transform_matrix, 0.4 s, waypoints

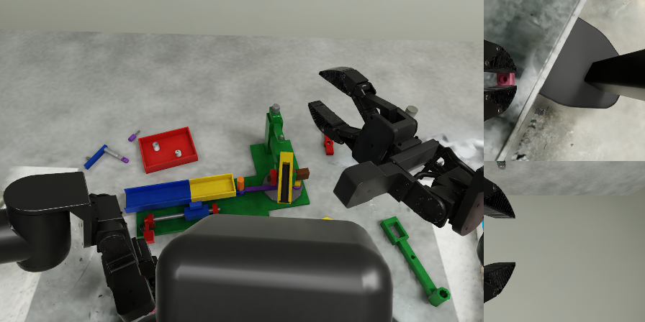R 439 -94 399, 82 57 -7, 19 -15 97, 55. L 184 204 71, -23 -12 -97, -47 88 1, 16. Camera -20 18 833, 59 2 -81, 4 -100 0
right matrix: -0.546 0.188 0.817 0.439 0.805 -0.154 0.573 -0.094 0.234 0.970 -0.067 0.399; gripper: 0.055
left matrix: -0.853 -0.468 -0.230 0.184 -0.453 0.884 -0.116 0.204 0.258 0.005 -0.966 0.071; gripper: 0.016

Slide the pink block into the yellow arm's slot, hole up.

right matrix: -0.490 0.225 0.842 0.440 0.831 -0.171 0.530 -0.106 0.264 0.959 -0.103 0.387; gripper: 0.056
left matrix: -0.854 -0.467 -0.229 0.184 -0.453 0.884 -0.116 0.204 0.257 0.005 -0.966 0.070; gripper: 0.004
